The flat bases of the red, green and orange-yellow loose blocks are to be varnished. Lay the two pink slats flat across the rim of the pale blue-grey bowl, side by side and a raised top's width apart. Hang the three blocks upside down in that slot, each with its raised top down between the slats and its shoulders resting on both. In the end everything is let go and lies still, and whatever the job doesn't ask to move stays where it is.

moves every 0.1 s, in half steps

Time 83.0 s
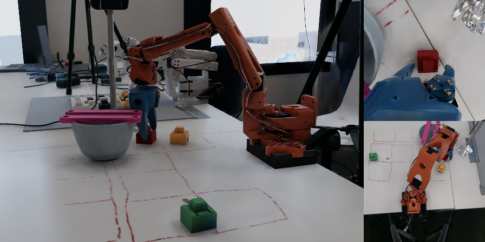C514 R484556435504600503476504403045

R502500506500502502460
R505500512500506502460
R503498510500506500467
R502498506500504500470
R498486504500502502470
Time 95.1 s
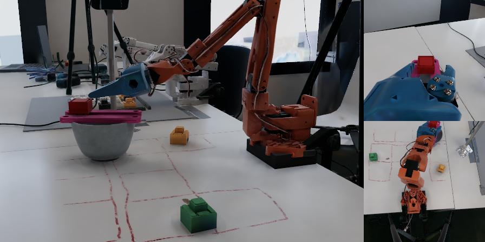C514 R464530415405532502497499400046

R547474534505512461500
R550494548507516441500
R552504550506516431500
R558514547502514424500
R562522545496514420500
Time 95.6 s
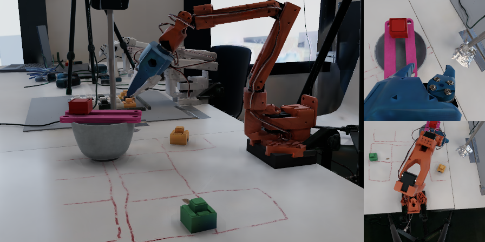C514 R479533426445582513487507401046

R562524541490514421500
R563528533486512423500
R567530529480510423500
R564536523476510430500
R560540517473510434500
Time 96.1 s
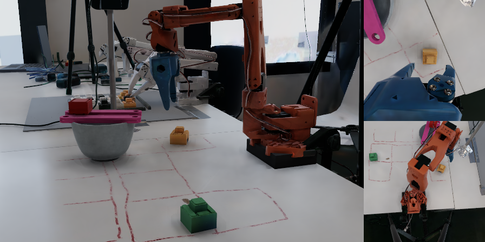C514 R497542433513599498481501402046

R539542509480506455500
R516544505490504479500
R504526502495500492500
R500508502
hold
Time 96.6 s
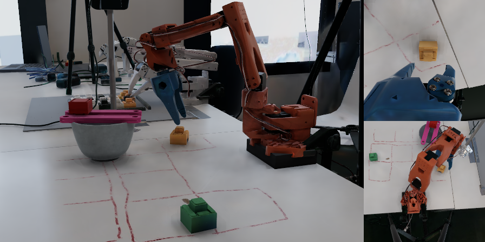C514 R500548434529595490479496402046

hold
R498508502502502502500
R498518502
R502532500
R504542500
R504532500
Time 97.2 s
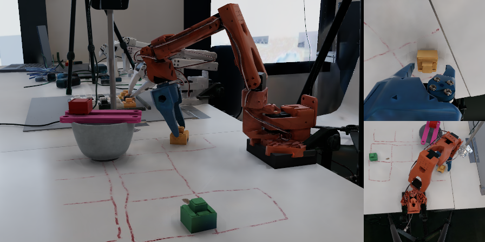C514 R500555434528596491479497402046

R504518500
R500508500
hold
hold
hold
hold
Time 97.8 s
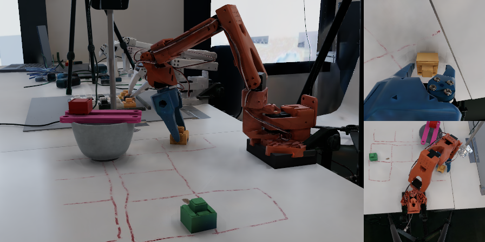C514 R500557434529595491479497402046

R502500504500504500460
R505500508500506500460
R504500506500506500466
R502500502500502500470
R496488500502502502470
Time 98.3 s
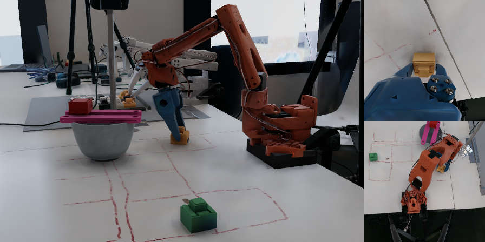C514 R501557435528595490477497403030

R494478502502502504470
R496454502507504509490
R498434502509506517490
R491456511524512544490
R483488515536518567490
